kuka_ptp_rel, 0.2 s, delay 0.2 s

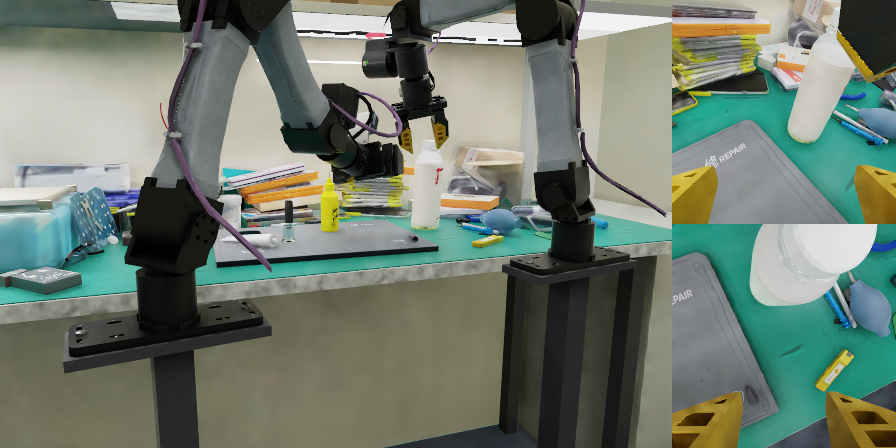R joints 23 99 93 -83 18 51, 309 -237 186, 13 -28 -95, -50 -85 18, 43. L joints -54 112 60 34 1 -10, 319 -131 140, 55 -78 -30, -77 -61 17, 75. Camera -582 382 238, 89 -42 -19, -43 -90 -1

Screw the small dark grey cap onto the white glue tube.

R: PTP_REL {A1 -0.76, A2 2.67, A3 -0.10, A4 -0.51, A5 -5.26, A6 -4.81}
R: GRIP(31.4)
L: PTP_REL {A1 2.29, A2 -1.21, A3 3.40, A4 -10.70, A5 0.54, A6 -3.68}
L: GRIP(66.1)
